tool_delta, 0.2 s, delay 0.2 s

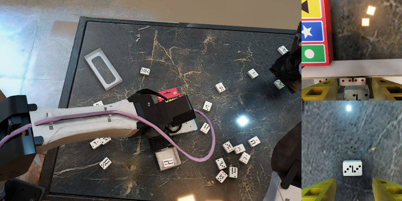R 417 674 342, 30 94 18, 55 -1 -84, 41. L 37 702 171, 21 98 6, 29 -1 -96, 38. Camera 729, 0 93 37, 100 0 0

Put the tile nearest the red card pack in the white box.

R500500500500500500500 L502499481502499500496
